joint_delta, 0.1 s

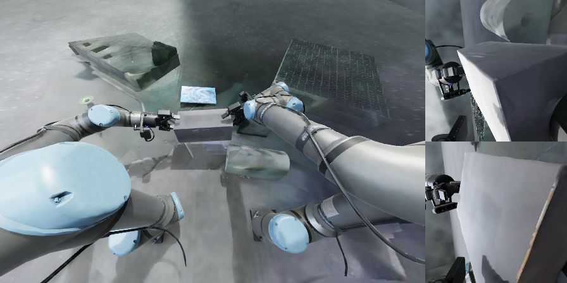R joints -78 -105 -103 -79 155 -14, 483 -86 268, -29 86 -43, 6 -43 -90, 88. L joints -60 -95 -114 -112 27 238, 486 156 259, 12 -95 -30, 2 31 -95, 88. Camera 92 -11 775, 47 -2 -88, -1 -100 1

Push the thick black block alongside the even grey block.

R515487491543512519500 L516487504490510523499
